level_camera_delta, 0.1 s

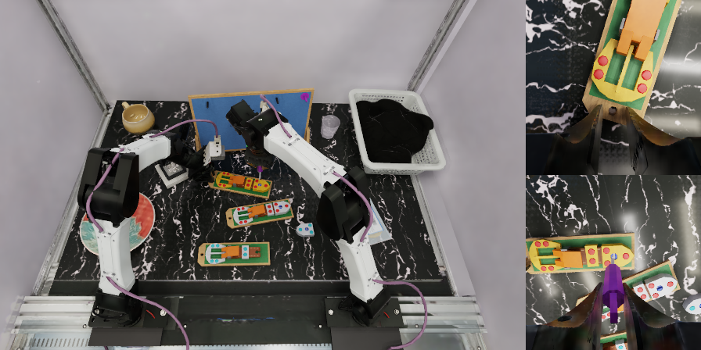R 8 748 516, 10 89 45, 97 1 -23, 17. L -151 864 542, 71 70 7, 10 -1 -99, 22. Camera 889, 2 84 54, 100 -2 0

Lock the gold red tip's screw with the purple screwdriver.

R505493484489481499484 L500491495498500500501
